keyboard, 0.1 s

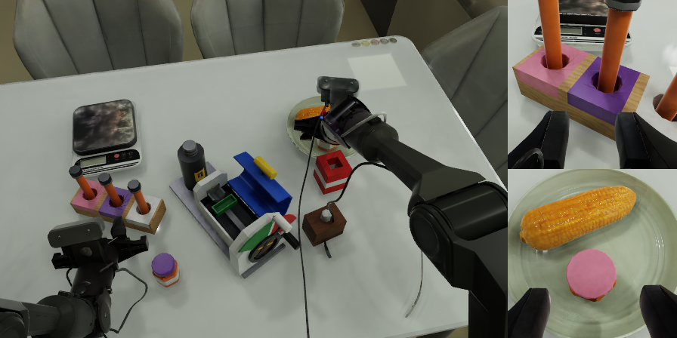R 162 660 565, 8 80 59, 99 -1 -13, 60. L -272 690 359, -15 41 90, 98 -4 18, 29. Camera 743, 0 82 58, 100 0 0

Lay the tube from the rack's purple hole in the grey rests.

L> d1
